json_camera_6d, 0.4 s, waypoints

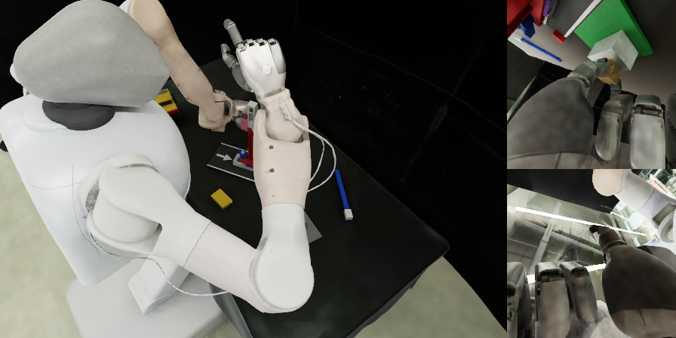R -55 -282 733, -50 -71 50, -18 64 74, 36, tips -48 -74 200, -44 -118 199, -22 -78 97, -3 -80 91, 16 -85 80. L 25 -135 1229, 46 68 58, 39 -74 55, 13, tips -40 85 192, -40 108 193, -25 78 97, -3 80 93, 15 86 83. Camera 950, -1 -61 -79
{"right": {"position": [-0.055, -0.282, 0.733], "rotation": [0.850, -0.277, 0.449, -0.182, 0.645, 0.743], "gripper": 0.036, "thumb": [-0.048, -0.074, 0.200], "index": [-0.044, -0.118, 0.199], "middle": [-0.022, -0.078, 0.097], "ring": [-0.003, -0.080, 0.091], "little": [0.016, -0.085, 0.080]}, "left": {"position": [0.025, -0.135, 1.229], "rotation": [-0.797, 0.030, 0.603, 0.390, -0.736, 0.553], "gripper": 0.013, "thumb": [-0.040, 0.085, 0.192], "index": [-0.040, 0.108, 0.193], "middle": [-0.025, 0.078, 0.097], "ring": [-0.003, 0.080, 0.093], "little": [0.015, 0.086, 0.083]}}

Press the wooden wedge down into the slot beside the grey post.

{"right": {"position": [-0.055, -0.282, 0.733], "rotation": [0.850, -0.277, 0.449, -0.181, 0.646, 0.742], "gripper": 0.038, "thumb": [-0.048, -0.075, 0.200], "index": [-0.044, -0.118, 0.199], "middle": [-0.022, -0.078, 0.097], "ring": [-0.003, -0.080, 0.091], "little": [0.016, -0.085, 0.080]}, "left": {"position": [0.025, -0.132, 1.233], "rotation": [-0.798, 0.032, 0.601, 0.388, -0.737, 0.554], "gripper": 0.000, "thumb": [-0.040, 0.085, 0.192], "index": [-0.040, 0.108, 0.193], "middle": [-0.025, 0.078, 0.097], "ring": [-0.003, 0.080, 0.093], "little": [0.015, 0.086, 0.083]}}
